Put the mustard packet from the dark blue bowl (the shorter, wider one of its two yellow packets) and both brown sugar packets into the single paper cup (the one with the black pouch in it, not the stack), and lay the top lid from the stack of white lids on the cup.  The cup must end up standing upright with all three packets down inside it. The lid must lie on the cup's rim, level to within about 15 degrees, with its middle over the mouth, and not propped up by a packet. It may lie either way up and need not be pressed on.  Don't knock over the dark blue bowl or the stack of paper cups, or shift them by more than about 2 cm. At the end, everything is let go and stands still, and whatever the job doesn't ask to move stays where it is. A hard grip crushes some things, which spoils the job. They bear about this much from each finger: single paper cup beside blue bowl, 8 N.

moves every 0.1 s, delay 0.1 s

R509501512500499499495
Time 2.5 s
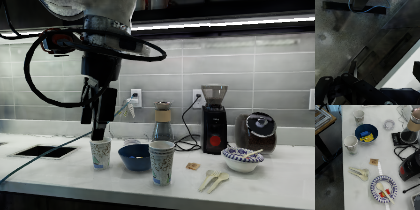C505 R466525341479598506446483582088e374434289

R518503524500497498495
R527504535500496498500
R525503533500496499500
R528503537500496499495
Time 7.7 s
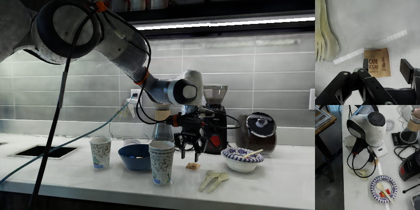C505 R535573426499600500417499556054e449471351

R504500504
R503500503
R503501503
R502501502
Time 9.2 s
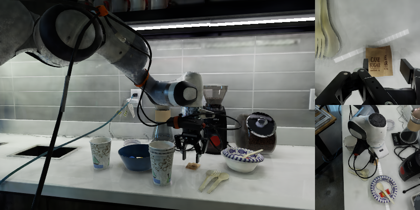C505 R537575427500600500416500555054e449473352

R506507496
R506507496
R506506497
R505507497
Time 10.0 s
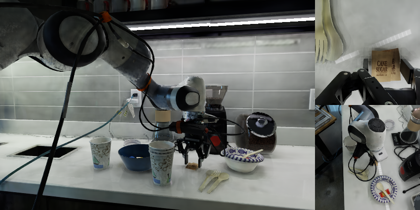C505 R539580426500600500416500555054e451476352

R502507498
R502508498
R502508498
R502508498
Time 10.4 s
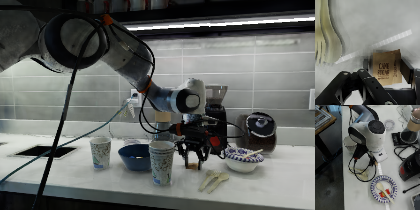C505 R539581426500600500416500555054e451476352

R502511498
R500500500
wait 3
R500501500500500500460
R500501500500500500460
R500501499500500500460
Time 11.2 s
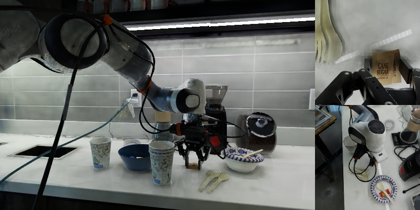C505 R539581426500600501416500554041e451476352

R499502498500500500460
R498504497499500501467
R498504497499500501468
R498504497499500501468
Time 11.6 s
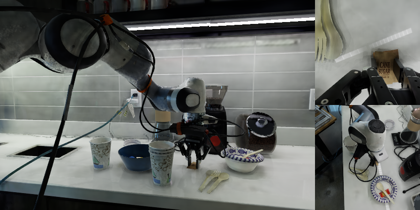C505 R539580426501600501416500554031e451476352

R498504497499500501468
R498504497
R498504497
R498504497
R498504497
R498504497
R498504497
R498504497
R498504497
R498504497
R498504497
R498504497
R498504497
R496487497
R494471496
R476455493495502504490
R459440490490504508490
R442432489487506511490
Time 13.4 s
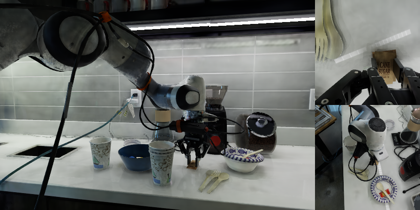C505 R536575425497600498416499555031e450474352

R454445491490506508490
R451449490489506507490
R453461489490506506490
R450467490491506506490
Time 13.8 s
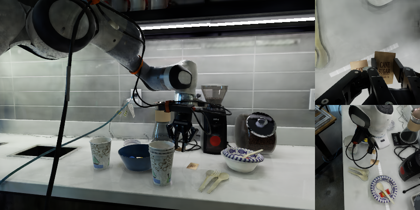C505 R521561425488599489419497558031e444467352

R449469492491505505490
R458474492493504504490
R456475493493505505490
R453475493492506506490
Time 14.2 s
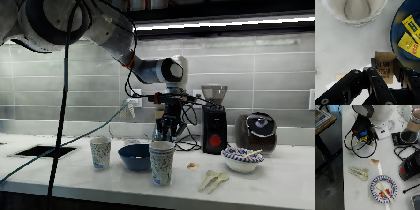C505 R510556425483597482420497560031e441464353

R448474494491506507490
R457477496493505506490
R455477499492506507490
R453477499491507508490
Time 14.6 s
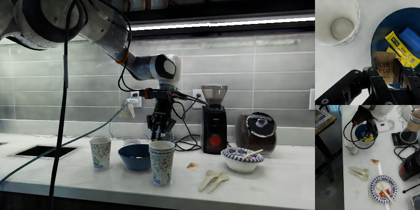C505 R498552425477594475422498563031e438462354

R448476501489508510490
R458478503491507508490
R458479506492507508490
R457481508491507508490
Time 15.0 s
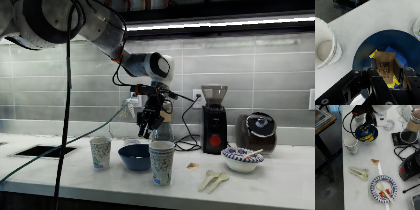C505 R485548425468589467425498566031e436463356

R452482509490507509490
R460484509492506507490
R459485510492506507490
R457484509492506507490
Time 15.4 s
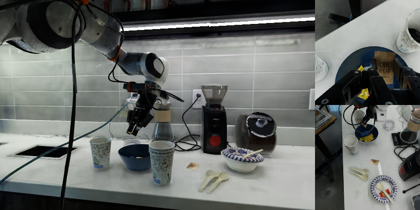C505 R473546426461584461428498570031e435464358

R454482509491507508490
R461483508493506507490
R464484508493505506490
R468485507494505505490
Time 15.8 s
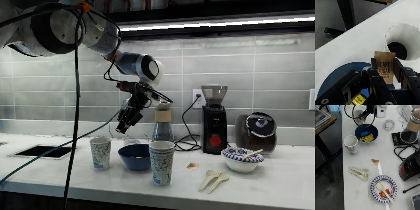C505 R462544428454578457431499572031e433466361

R471485506494505505490
R474485505495504504490
R478486505495504504490
R481486504496504503490
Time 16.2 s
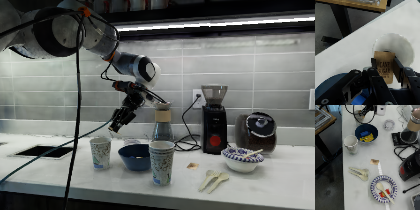C505 R455543430450574455432499574031e433467362

R483487504496504503490
R484487504497503503490
R485487504497503503490
R484487504497503503490
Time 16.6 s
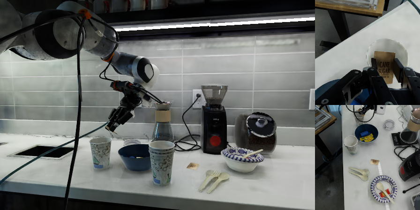C505 R452542430448572454434500575031e432468363

R486487503497503502490
R489487503497503502490
R492488502498502501490
R493488502
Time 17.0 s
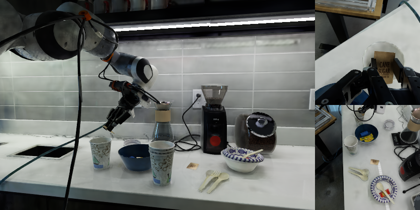C505 R450542431447571454434500575031e432468363

R494488502
R494488502
R495490502
R496494501
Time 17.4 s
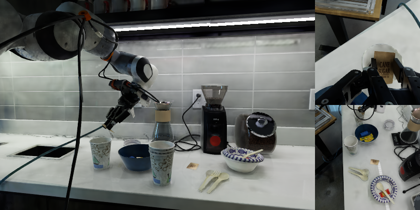C505 R449539431446571454435500576031e432468363

R498497501
hold
hold
hold
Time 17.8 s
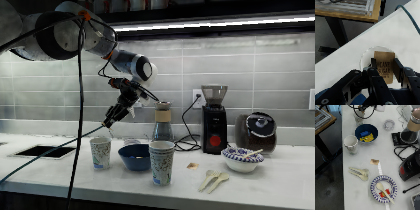C505 R448539431446570454435501576031e432468363

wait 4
R496504496
R491507492
R487511489
R484513486
R484514486
R485514485
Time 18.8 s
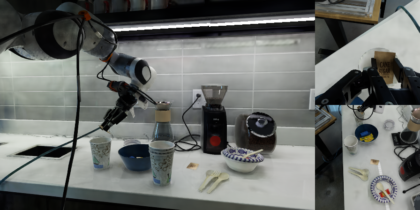C505 R445543430445569452435501576031e431467363

R489516487
R493517489503500499490
R496513492503500499490
R497512493503500499490
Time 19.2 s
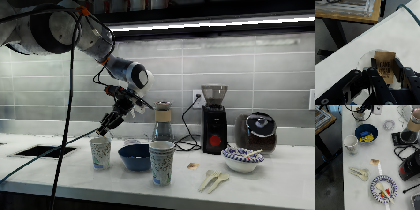C505 R443547428445569452436502577031e430465362

R498511494503499499490
R499510494503499499490
R499509495503499499490
R500510495503499499490
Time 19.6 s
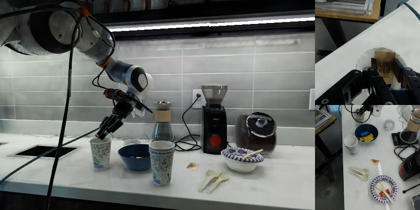C505 R442550428445569453436502577031e430465362

R500511495504499499490
R500512496504499499490
R500509495503498499490
R501506495503498500490
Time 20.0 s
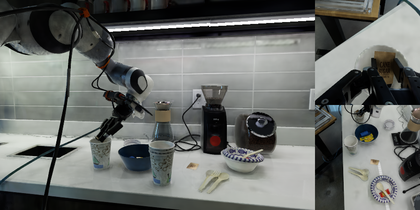C505 R442553427445569453437502577031e430465362

R501504496503498500514
R501503496503498499508
R501503496503498499508
R501503496503498499500
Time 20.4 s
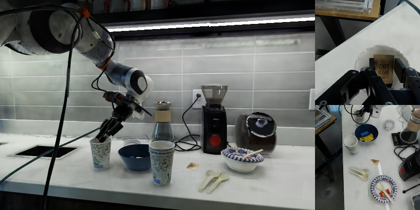C505 R442553428445569453436501577038e430465362

R501502496
R501500495
R502498496
R502498497
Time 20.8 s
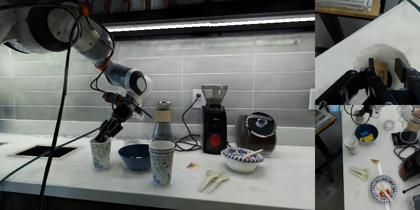C505 R442554427445570454435500576038e430464361

R502499498
R502501499
R501502500
R501502500
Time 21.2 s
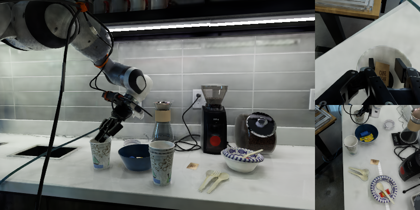C505 R442553426446571454435500576038e429462360

hold
hold
hold
hold
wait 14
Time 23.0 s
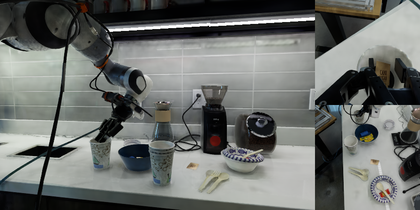C505 R442554426446571454435500576038e429463360

hold
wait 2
R506484502501500500500
R512469503502499499500
R526469506504498497505
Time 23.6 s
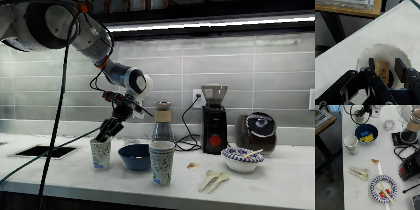C505 R444552428447572455435500576038e429463360

R537474507506496496505
R543482508507496495500
R546488508507495496500
R547492510506495496500
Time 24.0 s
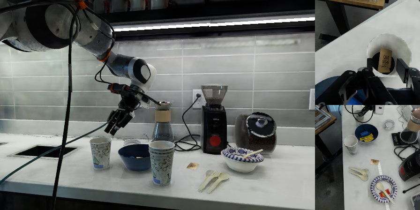C505 R456545431454579459432498573043e431464361

R547495511506495496500
R547498511506495496507
R548500510506495496507
R548501509507496496505
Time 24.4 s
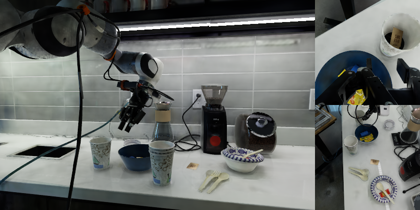C505 R470544434461584462428498569051e434469362

R549504506506496496500
R550508504507496497500
R550511504507496496500
R550515503508496496505
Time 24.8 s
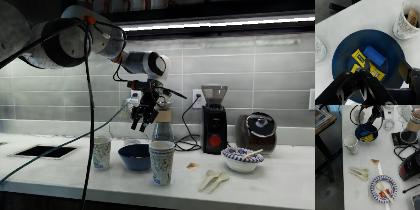C505 R484545435467588466424497565050e438474363

R550517503509495495505
R549518502509495494500
R548519499510495493500
R547520497511494493500
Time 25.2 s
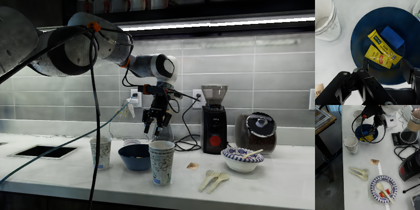C505 R499551435475593473421497561055e442478362

R545521494511494493500
R542522490510494494500
R540521487510494494500
R538520486509494494500
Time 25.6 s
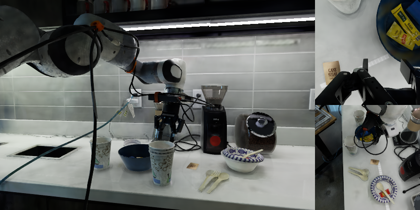C505 R514559436485597482417497555055e445478360

R536519484509495494500
R534519484509495494500
R531519484508495495500
R520513485506496497500
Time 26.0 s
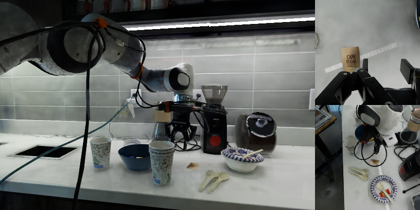C505 R527566433493599490413498550055e448478357

R516511486505497497500
R513508489505498497500
R512507490505498498500
R510506489504498498500
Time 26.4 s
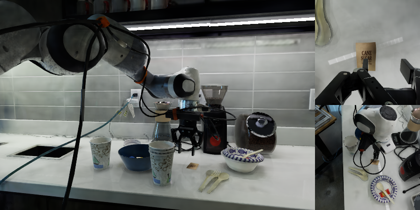C505 R534570431497600495412500547055e449478355

R508505490503499499500
R505504491503499499500
R504503492503499500500
R504504493503499500500
